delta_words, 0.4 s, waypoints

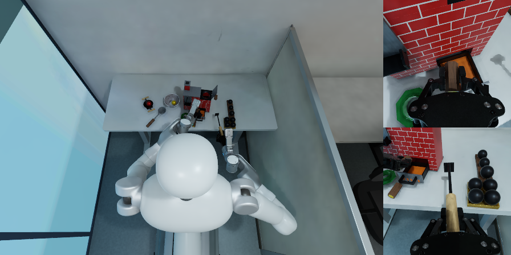R 199 1139 550, -11 38 92, 99 0 12, 18. L 51 1161 720, 33 55 77, 92 1 -40, 21. Camera 1228, 1 89 46, 100 -1 0

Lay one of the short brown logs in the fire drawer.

R right 0 close 18 L right 17 up 4 near 2 tipright 1 close 14
